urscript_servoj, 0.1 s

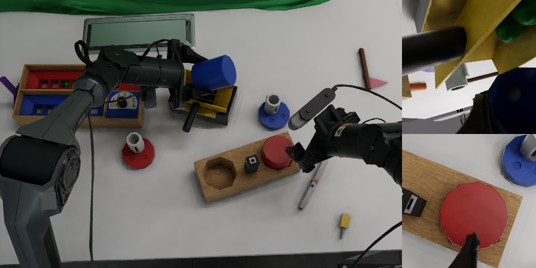R joints 12 74 -42 18 35 -35, 279 -181 128, 40 29 -87, 62 -79 2, 83. L joints -13 119 -86 -67 49 -59, 439 20 118, 22 -78 -59, 96 6 28, 64. Camera -13 15 858, 39 2 -92, -4 -100 -4
servoj([0.2089, 1.2925, -0.7390, 0.3092, 0.6108, -0.6085]) # right
rq_move(44) # right
servoj([-0.2301, 2.0835, -1.4987, -1.1665, 0.8505, -1.0342]) # left
rq_move(92) # left

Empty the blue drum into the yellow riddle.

rq_move(41) # right
servoj([-0.1532, 2.1399, -1.3891, -1.4998, 0.9751, -0.8061]) # left
rq_move(123) # left
